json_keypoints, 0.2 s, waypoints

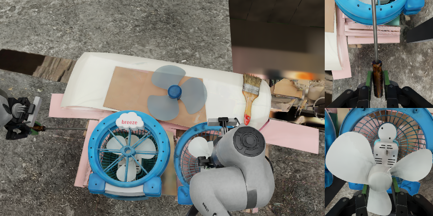R 346 -139 247, 9 7 -99, 19 -98 -5, 39. L 383 431 284, 0 -30 -95, -100 0 0, 19. Camera 78 -7 1261, 39 5 -92, 12 -99 0
{"right": {"points": [335.1, -147.1, 366.6, 340.4, -110.2, 248.8, 351.6, -167.7, 245.9]}, "left": {"points": [382.5, 467.6, 397.8, 363.3, 430.9, 283.5, 402.3, 431.1, 283.6]}}

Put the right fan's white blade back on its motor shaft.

{"right": {"points": [341.5, -145.9, 350.4, 355.1, -135.8, 231.1, 358.7, -155.5, 231.6]}, "left": {"points": [382.4, 467.0, 398.1, 372.1, 430.2, 283.9, 392.4, 430.4, 283.8]}}
